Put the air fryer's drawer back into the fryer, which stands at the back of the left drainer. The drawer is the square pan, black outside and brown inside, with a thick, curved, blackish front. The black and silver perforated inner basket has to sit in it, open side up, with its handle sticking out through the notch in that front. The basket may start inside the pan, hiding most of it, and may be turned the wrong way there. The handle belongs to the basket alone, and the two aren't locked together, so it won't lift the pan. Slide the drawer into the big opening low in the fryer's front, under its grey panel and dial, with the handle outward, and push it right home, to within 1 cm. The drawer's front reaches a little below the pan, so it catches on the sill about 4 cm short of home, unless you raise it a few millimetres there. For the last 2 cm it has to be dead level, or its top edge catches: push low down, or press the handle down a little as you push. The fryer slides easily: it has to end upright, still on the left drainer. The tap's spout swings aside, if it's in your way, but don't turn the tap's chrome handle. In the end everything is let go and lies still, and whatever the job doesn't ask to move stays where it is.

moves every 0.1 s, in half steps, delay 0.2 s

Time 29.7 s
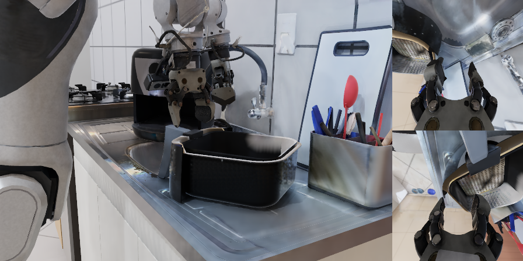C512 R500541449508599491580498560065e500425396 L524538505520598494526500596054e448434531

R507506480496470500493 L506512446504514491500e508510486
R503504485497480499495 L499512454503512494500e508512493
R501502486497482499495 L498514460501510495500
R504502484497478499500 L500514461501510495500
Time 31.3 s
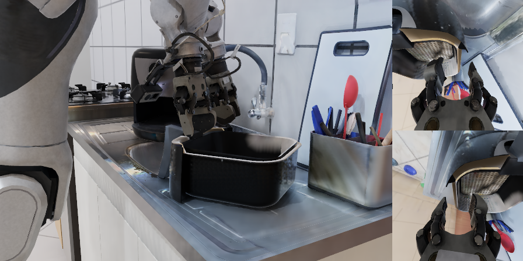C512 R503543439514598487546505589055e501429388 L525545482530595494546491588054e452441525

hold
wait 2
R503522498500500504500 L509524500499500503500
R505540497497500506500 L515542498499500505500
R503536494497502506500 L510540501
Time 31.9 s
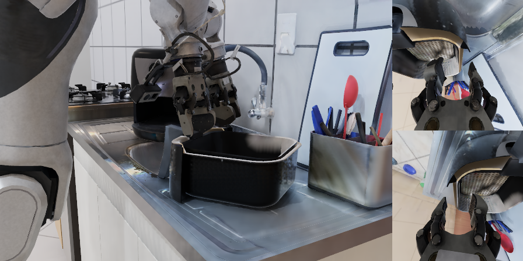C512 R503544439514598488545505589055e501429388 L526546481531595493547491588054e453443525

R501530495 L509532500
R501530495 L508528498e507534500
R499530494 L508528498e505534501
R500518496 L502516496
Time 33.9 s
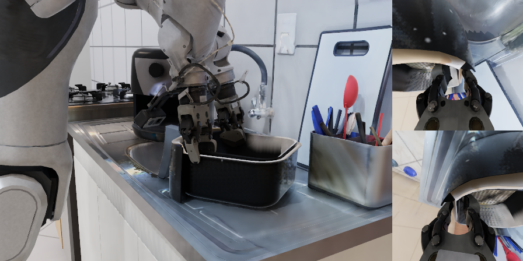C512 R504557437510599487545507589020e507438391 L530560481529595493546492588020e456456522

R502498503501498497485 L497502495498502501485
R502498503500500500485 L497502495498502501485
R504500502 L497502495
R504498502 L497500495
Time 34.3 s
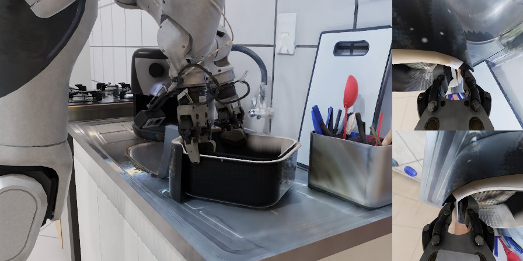C512 R504557437510599486545508589017e507438391 L530560482529595493546492588017e456456522

R504498502 L497500495
R502500503 L497502495
L497502495
R502498503 L497500495
R504498502 L497500495
R504498502 L497502495
L497502495
L497500495
L497500495
L497502495
L497502495
R502492503 L497494495
R502486503 L497486495
R504472502 L498474497
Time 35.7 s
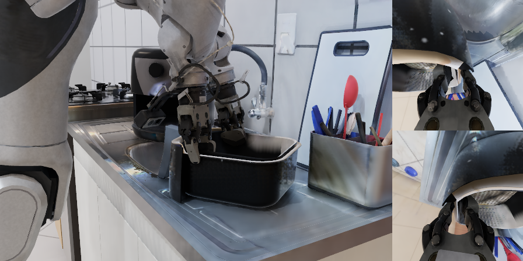C512 R504557436510599486545508589017e507438391 L530560482529595493547492588017e456456523

R507462505 L502462496
R507458505 L503456498
R507456505 L503454498
R507456505 L503454498
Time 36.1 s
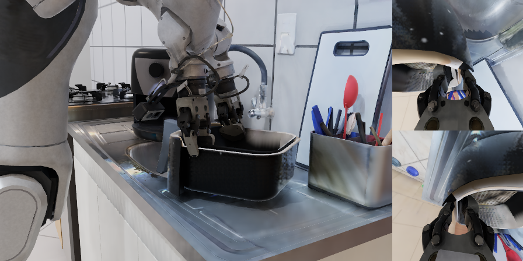C512 R503553436509599486545509589017e505435390 L530556481528596493547493588017e455453523

R508456507 L503454498
R508470507 L503470498
R508486507 L503484498e498500508
R506494503 L501492497e500506507
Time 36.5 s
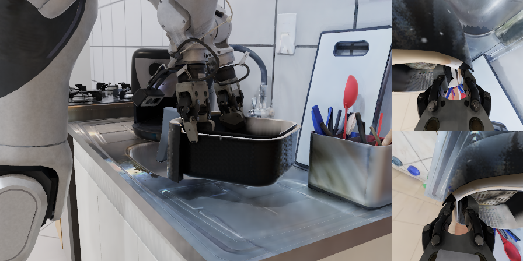C512 R503546436509599485545509589017e502431387 L530549481528596493547493588017e455449524

R505494504 L500494496
R506494503 L502496496
R506494503 L502496496
R505496504 L501496497
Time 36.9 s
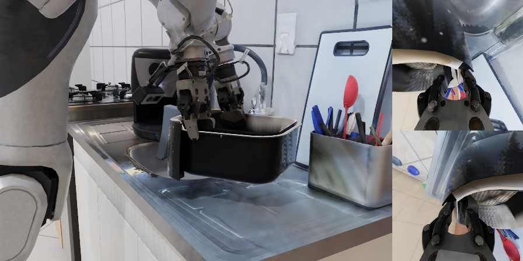C512 R503545436509599486545509589017e502430386 L530548481528596493547493588017e454449525

R505498504 L501496497
R505498504 L501496497
R505498504 L501496497
R505498504 L501496497
R505498504 L501496497
R505498504 L501496497
R505498504 L501496497
R505498504 L501496497
R505498504 L501496497
R509498500502484496490 L481496504500484500490
R516500496502468496490 L461496513502468499490
R513500495503464501490 L449496511500464500490
R513502495503464501490 L448496506499466498490
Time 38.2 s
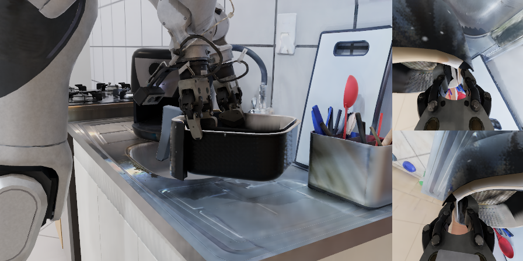C512 R505545436512598487537508592017e501431384 L528547483529596496539492592017e454448527

R515502498504464500490e491504475 L450494505499466498490
R514502501504464500490e489494485 L449494504500466500490
R517500502502464499490 L452494500499466498490
R516502504502464499490 L452496500499464498490
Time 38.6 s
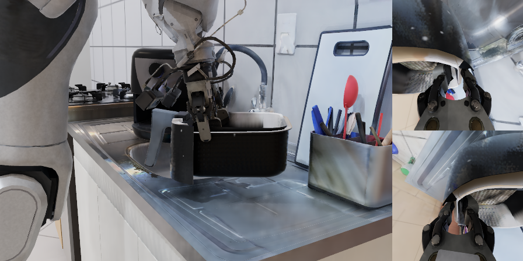C512 R508545435516599492511506599017e501435377 L517548486529595506512490599017e452446532

R511504515503464501490e496478516 L446498503499464498490e494488506
R505504520501464502490e494458542 L444498507499464498490e492448477
R504500532499462498490 L443494514502466496490
R503500542501462497490 L444492518504468495490
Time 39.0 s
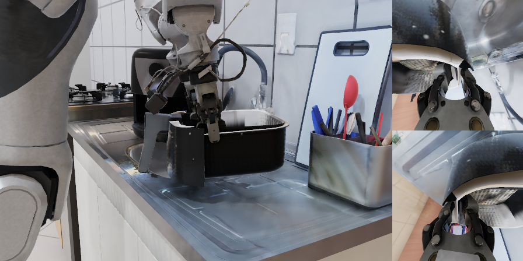C512 R512546436517598498484505599017e499433378 L506548488527595513484491598017e451446534

R493502552503462501490e499464570 L439496526503468498490e487464494
R489502557503464501490e498464577 L438498529502470499490e485462495
R492500542500474500490 L461498520501480497490
R488502548500476500490 L461496525501480497490
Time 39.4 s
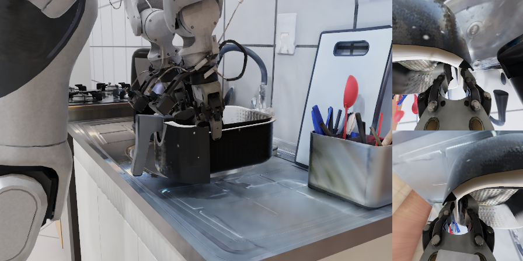C512 R512546443518598503460505591017e500427388 L493548492523595521460489591017e449437531

R482504561502472499490 L452496532501474497490e480454481
R478504559503474501490 L453496534502478499490e480452477
R477504561501472502490 L455496535503478498490
R478504570501468502490e500496564 L449498536502472496490
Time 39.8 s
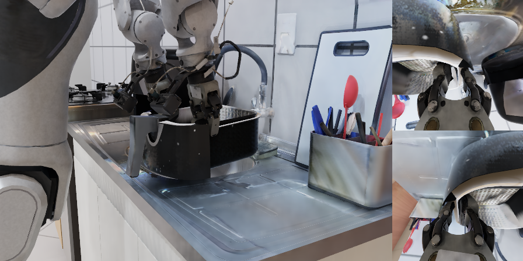C512 R510547452518598506444505583016e500424399 L482549497519595524445490583017e446431530

R478504559501474502490 L458496531502478499490
R478504559500474500490 L461496529502478499490
R479504567500470500490 L457498529502472499490
R479504556501476502490 L465498527503478498490
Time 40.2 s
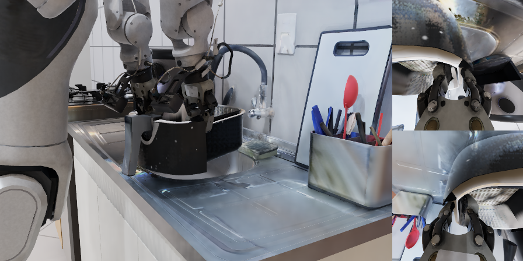C512 R507547464516598509430505571016e500424409 L471549502514595528431490571018e444426528

R480504558501474502490 L468496525503478498490
R476506567501470502490 L459498526502472499490
R477506557501476502490 L468498525502478499490e493500520
R477506557501476502490 L472498523502478499490e495502524
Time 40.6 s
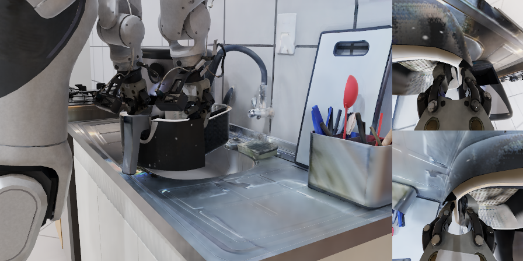C512 R504548475514598512418505557016e500425418 L462550507509595531419489557018e442424528

R477506564500470500490 L466500522502472499490
R476506555500474500490 L470500520502478499490
R474506556501476502490 L472500520502478499490
R474506559501474502490 L472498520502476499490
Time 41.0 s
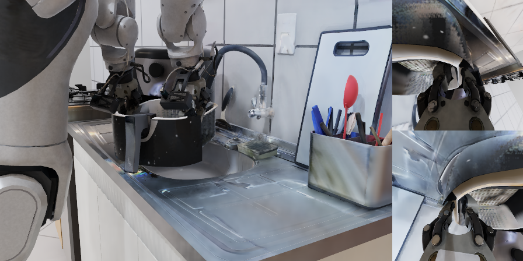C512 R501548487512598516409505541016e498426427 L454550511503594533410489541018e442424531

R474504559501476502490 L473498522502478499490
R482504533500486500490 L489498513502488499490
R484504525500488500490 L493498511502490499490
R484504528499488503490 L494500510500490500490
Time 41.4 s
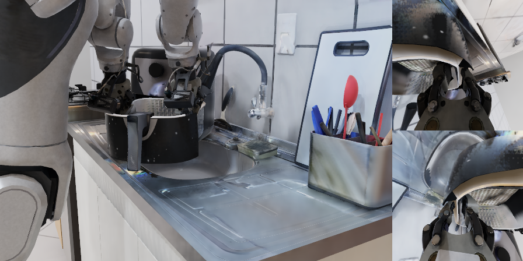C512 R498549498510598518404505526016e496428435 L447550514498594534404489527018e441423533

R482504529499488503490 L494500513500490500490
R483504523501490502490 L495500512502490499490
R483504519501490502490 L496498509502492499490
R485504513499492503490 L498498508
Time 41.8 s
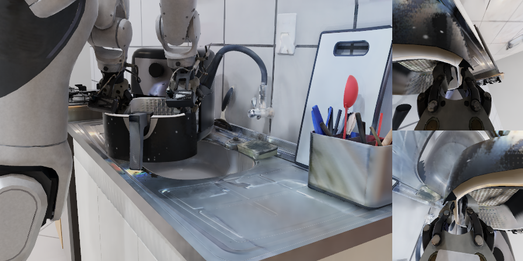C512 R496549503509598519402505519016e495429438 L445550515496594534403489519018e440423534

R486504512498494501490 L500498507500496500490
R486504512498494501490 L500500507500496500490e497504515
R486504512499494503490e503510505 L500500509500494500490
R487504510499494503490e505510504 L500500507
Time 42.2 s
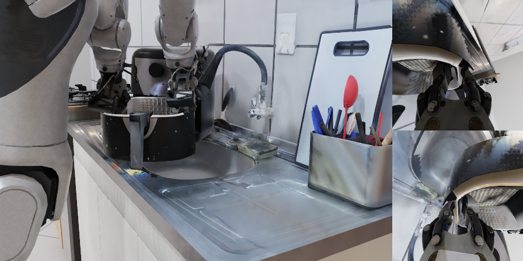C512 R495549506508598519401505514016e494430440 L443550516494594534402489515018e440423535

R488504507 L501498506
R489504501 L505498504
R491502500 L506498503
R493502500 L506498503
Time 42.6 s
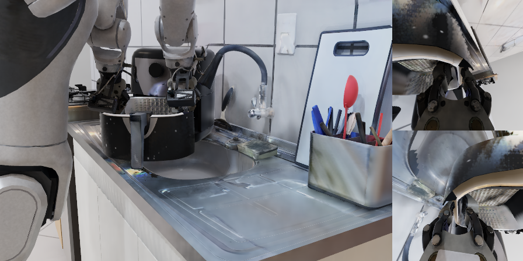C512 R495549508507598519401505512016e494431441 L442551516493594534401489513018e440424536

R493502500 L506498503
R492502498 L506498503
R492502498 L506500503
R493502500 L505500501
R495502499 L505500501
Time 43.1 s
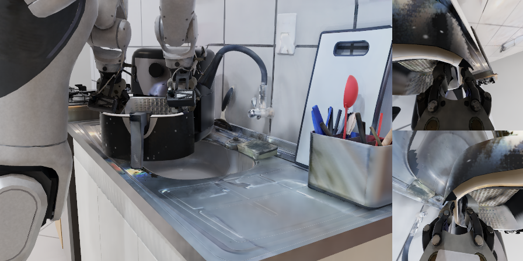C512 R495549508507598519401505512016e494432442 L442550517493594534402488513018e439424537

R495502499 L505500501
R495502499 L505500501
R495502499 L505500501
R495502499 L505500501
R495502499 L504500500
R495502499 L504500500
R495502499 L504500500
R478504510495504503490 L492502523497504499490
R462508522491510505490 L477504545491510500490
R452508532491512505490 L467502558492512502490
R453508534493512504490 L469502559492512502490
R464506537495512503490 L479502560494512501490
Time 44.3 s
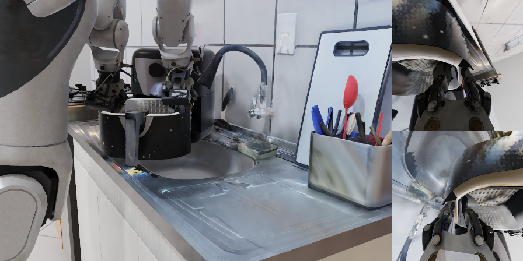C512 R491550511507599515402504517016e493433445 L440551522494595530403488519018e436423542

R471504542497510502490e499534526 L485500562497510499490
R475502542499510503490e505536520 L494498561500510500490e453496547
R477504541502512503490 L496498562500510500490e452498546
R482502538501512502490 L501498559499510498490
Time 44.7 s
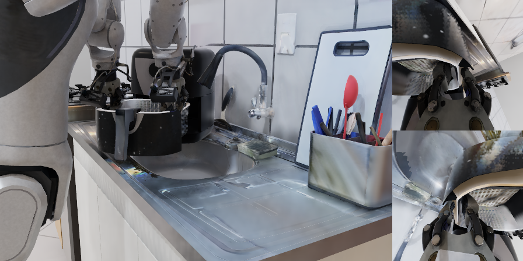C512 R486550518507599511403504526017e491438451 L435552534496596528405488529018e427420551

R488498539499512503490 L505496557499510498490
R494496542499508503490e498534520 L511494556500506500490
R502496547500506500490e499538519 L517494557502504499490
R506498552 L521494557
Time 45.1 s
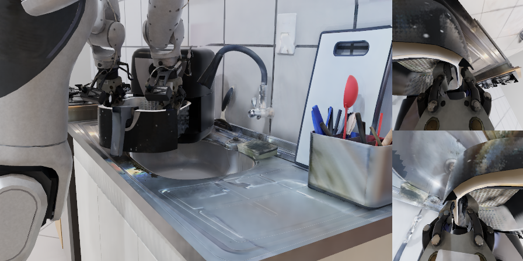C512 R484550525507599511406503533017e489443456 L435551546497596527408487536018e418419558

R509500552 L522496554e466504524
R513500550 L523496549e467506523
R510500542e490540519 L523498540
R507502533e496540514 L518498531
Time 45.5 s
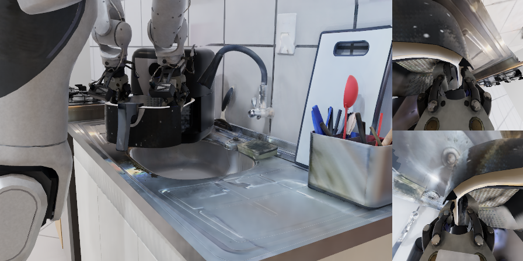C512 R487549536508599511407503535017e488450460 L438550557497596528409486538018e412419561

R498504520 L511498519
R497502515 L510498513
R499500514 L510498513
R500500516 L513498515
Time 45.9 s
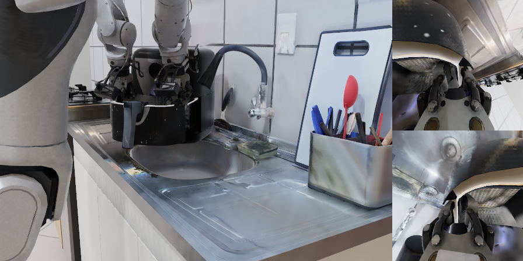C512 R489549541508599511407503536016e486456463 L440550563498596528408487538018e410420563

R499502514e500526504 L511498512
R498502513e504528502 L510498510
R495504512 L509498511
R497502511 L510498510
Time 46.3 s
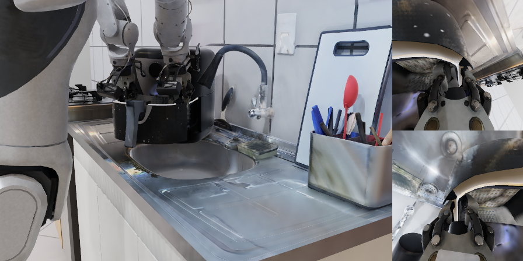C512 R490549544509599511406504535017e485459465 L442550566498596528408487537018e409420564

R497500511 L509498508
R496502505 L506498503
R494502501 L506498499
R495502499 L505498497e503494494
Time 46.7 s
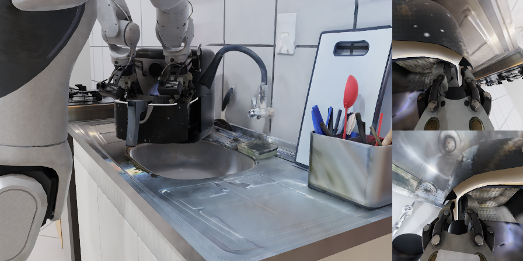C512 R491549546508599511407503536016e484462465 L442550568498596529408487538017e409420564

R495502499 L505498497
R495502499 L506498499
R495502499 L506498499
R495502499 L506498499
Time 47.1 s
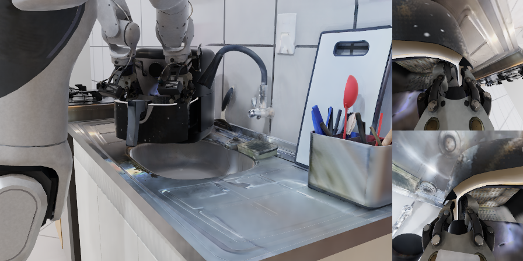C512 R491549547508599511407503536016e484462466 L442550568498596528408487537017e409420564

R495502499 L506500499
R495502499 L506500499
R495502499 L506498499
R495502499 L506498499
R495502499 L506500499
R495502499 L506500499
R495502499499500503523 L506500499499500498524
R495502499499500503523 L506500499499500498524
R496502498500500500519 L503500498499500498520
R503502498 L491502496498500501505
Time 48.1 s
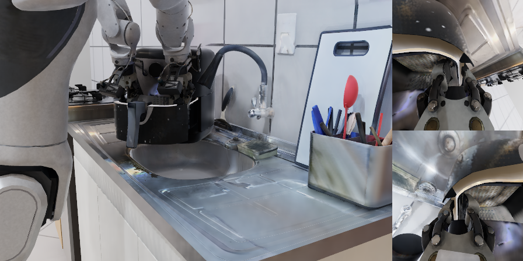C512 R490549547507599511406502535027e484462466 L444550568499596529408488538028e409420564

R507502496 L491502496
R508502498 L494502497
R505500497 L496502498
R503500498
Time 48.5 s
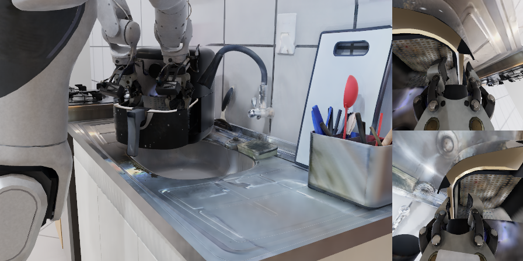C512 R489549547507599511406502535038e484462466 L444550568500596528408488538041e408419563

hold
hold
hold
hold
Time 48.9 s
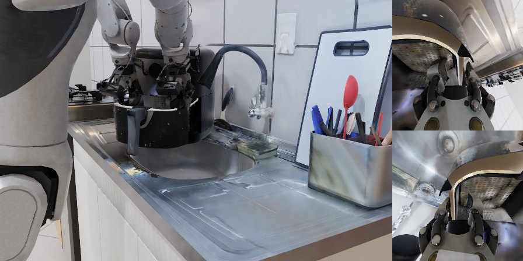C512 R489549546507599511406503535038e484461465 L443550568499596528408488538041e408419563

R498474497497500495500 L501470490
R493446495495502487500 L502440483
R486436487501498486495 L513430463501500495509
R480440477507492492495 L519436445502502492509
R487462461512490498487e562460439 L520460434501504490514
R496480456519490501490e576480427 L523480432502504487509e520476463
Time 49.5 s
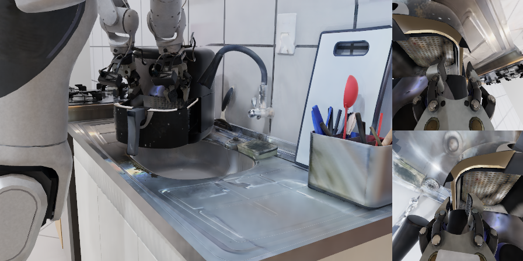C512 R488541544514598511407510535036e485454463 L444540562500596528408490537046e404413559

R490494455518490508494 L518490435503502489506e528484468
R492498454517488506491 L518494435505502493505
R496496456521488504492 L519498429503504494505
R495500459516490504495 L515502438501504495500
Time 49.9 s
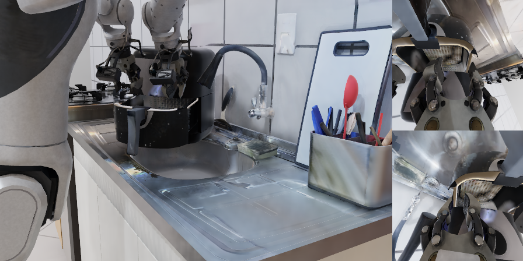C512 R486537536512596523404505529023e497449451 L448536549508595529407497537058e406409553

R497504463516490504493 L514506439502504496500
R496510465520486502494 L515508434504502500500
R495514471515488503500 L512508445
R497522470514486501500 L519516448503504498500e555520471
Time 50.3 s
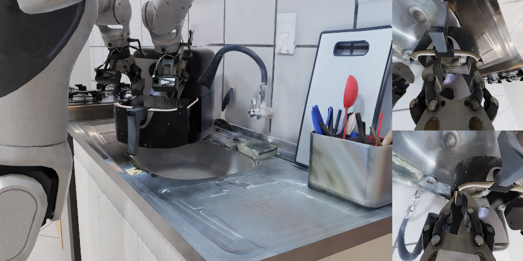C512 R486537529508592537402500521014e505449438 L451536536512594531407499537061e415408546

R499524473518484499500 L519524448505502497500e561528470
R500524475512490500500 L510522457
R500524479512490500495 L505528481
R497522483514486501495 L503534498
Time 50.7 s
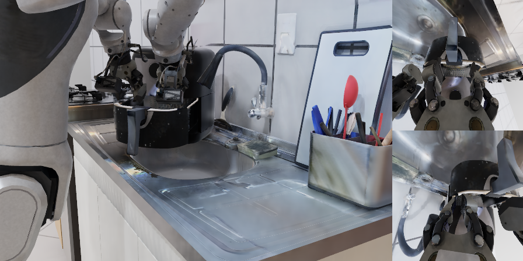C512 R486541524505587549401499511012e510452429 L454539526513593533407499538061e426411539

R499526478512488500500 L502536503
R499516487507494500500e500490493 L502522503
R497514490505494501496e496482500 L502516503
R500510491505492497500 L502516503
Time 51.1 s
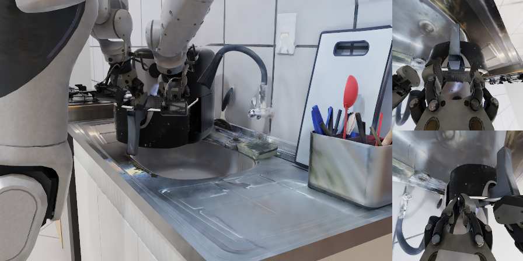C512 R486545521501582557400498504003e512454423 L455545525513593533408499538061e432416538

R499512489505492497500 L502518503
R498510492506494499500 L502516503
R500510493504496500500e497486502 L502514503
R498512492505496501500e493482508 L502512503
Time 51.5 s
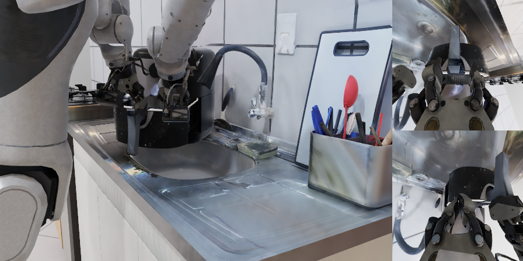C512 R486547520499580561400500499000e512452422 L455548526513593533408499538061e434418538

R499510494503494498500 L502512503
R498508492502494499500 L502510503
R496504498 L501506502
Re496492505
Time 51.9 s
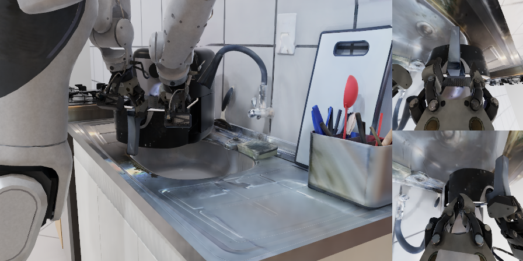C512 R486549519497577563400499496000e512451422 L455550526513593533408499538061e436420538

Re497492506
hold
hold
hold
